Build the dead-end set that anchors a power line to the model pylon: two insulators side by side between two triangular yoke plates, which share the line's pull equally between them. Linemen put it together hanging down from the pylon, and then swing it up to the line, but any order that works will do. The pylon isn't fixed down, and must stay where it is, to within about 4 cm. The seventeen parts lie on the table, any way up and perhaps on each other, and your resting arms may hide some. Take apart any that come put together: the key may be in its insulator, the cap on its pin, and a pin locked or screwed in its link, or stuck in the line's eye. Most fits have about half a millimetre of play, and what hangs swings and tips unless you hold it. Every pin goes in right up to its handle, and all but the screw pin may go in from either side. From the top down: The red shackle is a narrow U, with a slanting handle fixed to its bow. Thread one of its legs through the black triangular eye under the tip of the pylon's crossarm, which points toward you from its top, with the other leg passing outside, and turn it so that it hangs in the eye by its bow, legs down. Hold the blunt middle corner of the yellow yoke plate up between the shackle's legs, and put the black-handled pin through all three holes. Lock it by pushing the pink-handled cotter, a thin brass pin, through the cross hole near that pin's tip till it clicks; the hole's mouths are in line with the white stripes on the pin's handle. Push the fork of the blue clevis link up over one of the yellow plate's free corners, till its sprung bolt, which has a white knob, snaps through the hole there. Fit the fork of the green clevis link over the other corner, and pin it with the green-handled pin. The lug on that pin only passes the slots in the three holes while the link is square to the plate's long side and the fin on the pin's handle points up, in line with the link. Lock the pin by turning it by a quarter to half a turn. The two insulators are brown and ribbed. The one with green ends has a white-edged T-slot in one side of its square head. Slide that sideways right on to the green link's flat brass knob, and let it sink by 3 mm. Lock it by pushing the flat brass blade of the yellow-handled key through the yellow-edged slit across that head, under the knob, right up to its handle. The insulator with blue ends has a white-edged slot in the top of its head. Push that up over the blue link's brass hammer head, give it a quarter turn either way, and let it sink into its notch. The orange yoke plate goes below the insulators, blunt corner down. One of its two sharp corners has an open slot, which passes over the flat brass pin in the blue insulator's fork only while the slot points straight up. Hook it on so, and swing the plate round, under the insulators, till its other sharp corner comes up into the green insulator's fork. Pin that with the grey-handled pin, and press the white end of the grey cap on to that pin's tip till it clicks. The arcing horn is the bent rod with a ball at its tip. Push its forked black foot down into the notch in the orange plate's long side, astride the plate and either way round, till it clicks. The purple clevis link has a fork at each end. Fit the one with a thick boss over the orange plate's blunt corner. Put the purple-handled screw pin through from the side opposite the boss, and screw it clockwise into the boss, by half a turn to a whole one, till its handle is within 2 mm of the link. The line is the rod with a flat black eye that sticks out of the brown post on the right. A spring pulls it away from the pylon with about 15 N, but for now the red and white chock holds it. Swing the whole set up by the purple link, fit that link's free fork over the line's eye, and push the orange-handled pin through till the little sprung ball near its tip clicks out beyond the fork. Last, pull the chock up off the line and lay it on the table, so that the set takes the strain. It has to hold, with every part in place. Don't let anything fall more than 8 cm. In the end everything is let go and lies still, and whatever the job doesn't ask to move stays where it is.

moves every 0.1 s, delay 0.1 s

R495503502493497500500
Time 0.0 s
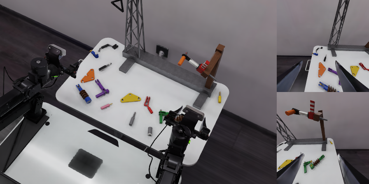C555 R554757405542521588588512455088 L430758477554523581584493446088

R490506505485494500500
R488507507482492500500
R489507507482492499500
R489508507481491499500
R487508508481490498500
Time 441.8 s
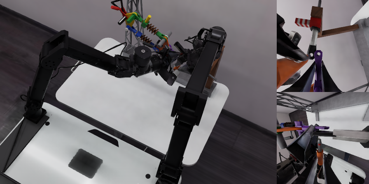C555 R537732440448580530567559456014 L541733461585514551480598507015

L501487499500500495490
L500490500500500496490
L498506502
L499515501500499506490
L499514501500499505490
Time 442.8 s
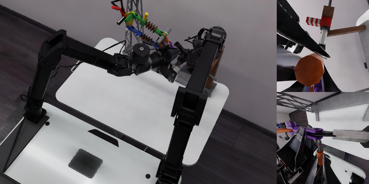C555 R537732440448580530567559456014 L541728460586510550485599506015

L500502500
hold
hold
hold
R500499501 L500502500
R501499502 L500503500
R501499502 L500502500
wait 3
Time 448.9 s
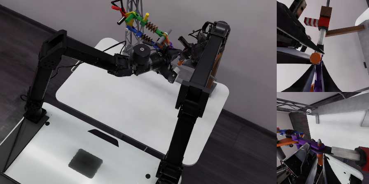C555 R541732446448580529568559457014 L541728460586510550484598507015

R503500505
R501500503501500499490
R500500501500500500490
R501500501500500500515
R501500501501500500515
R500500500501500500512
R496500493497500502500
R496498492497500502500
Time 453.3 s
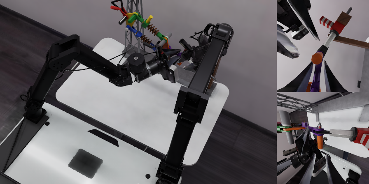C555 R541727438449581530568559457027 L542730460586489549520597487029

R504489500508506488500 L488503484
R508485500512509483500 L484499478
R512485501513510483500 L484497477
R515489502513512484500 L479497483498499498500
R516490502513512484500 L474497487495499496500
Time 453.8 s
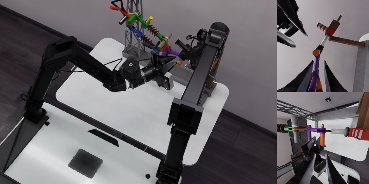C555 R542723437466583544574552458027 L536732453586491550517598487029

R517492501513511485500 L467499495492498495500
R517494502512510487500 L463500500491498494500
R516496502511509489500 L465500502492498495500
R515497502511509489500 L466499505493498496500
R516498501511509489500 L464500508494498496500
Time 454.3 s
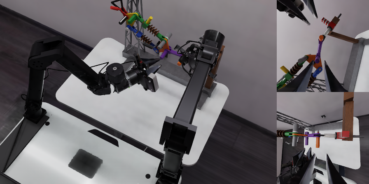C555 R547722435490578561578545456027 L519734452584493554522595477029

R517498501511509489500 L462500511494498497500
R514497503508506492500 L476499507496499497500
R514497503508506492500 L477497499495503496500
R515499502509507492500 L474498493494505496500
R516499501509508491500 L473495492494506495500
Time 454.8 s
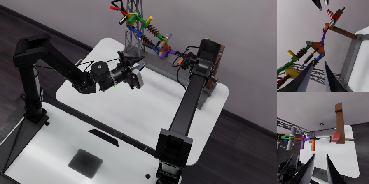C555 R551724434503572570579541455027 L504733454583494555526592471029

R515496503509507492500 L479497492495506496500
R512495503506505494500 L488500494496504498500
R514495502508506493500 L496500496498503499500
R517497501510508491500 L500501498
R518496501511509490500 L500502498
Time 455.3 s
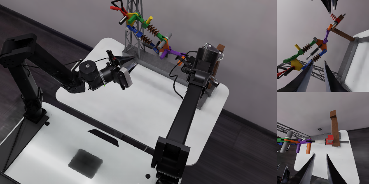C555 R554726434512565575580538454027 L498732452585493552528590466029

R515493502509507492500 L500501498
R514491502508507493500 L500501498
R514491501508507493500
R515492501509507493500
R514491501509507493500
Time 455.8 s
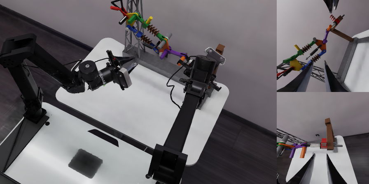C555 R559726433525555580580535451027 L498732452586493551528590465029

R513491501508507494500
R510491501506505495500
R507491502504504497500
R506492502503503498500
R506493501503503498500
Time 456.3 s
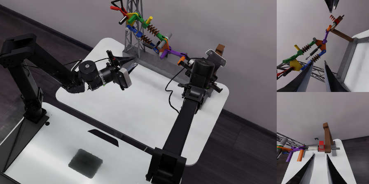C555 R561726433530550581580534450027 L498732452586493551528589465029

R506493501503503498500
R504494501502502499500
R502497500
R501498500
hold
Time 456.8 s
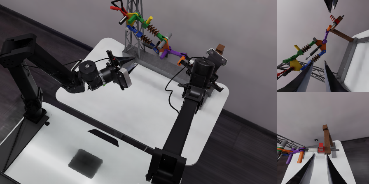C555 R562724433532548582579534449027 L498732452586493551528589465029

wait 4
R503504507
R505508513
R504507512
R503506510
R503506510
R504506509
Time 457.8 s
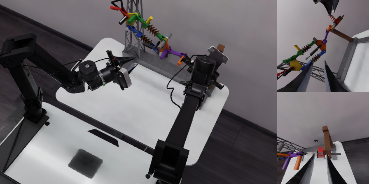C555 R564727438532548582579534449027 L498732452586493551528589465029

R502504505
R501503505
R501503506
R502505507
R503504507501500500500
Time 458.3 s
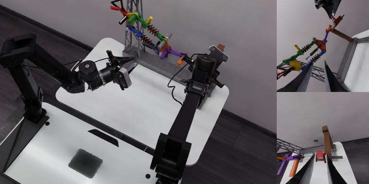C555 R565729441532548581579534449027 L498732452586493551528589465029

R502503506
R501502503
R500503501
R499503500
R499503500
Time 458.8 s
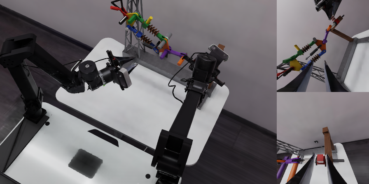C555 R566729443533546582579534449027 L498732452586493551528589465029

R499503500499500501473
R499503500499500501473
R499503499499500501485
R500503499499500501487
R500502499499500501487
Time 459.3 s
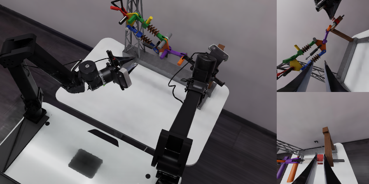C555 R565729443533547582579534449014 L498732452586493551528589465029

R499502500499500501487
R499502500
R499502499
R500502499
R500502499
R499502500
R499502500
R500502499
hold
R499502499
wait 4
R502493498502501499490
R505485496505502498490
R506486500498499501490
R508487504491496505490
R506487500500500499490
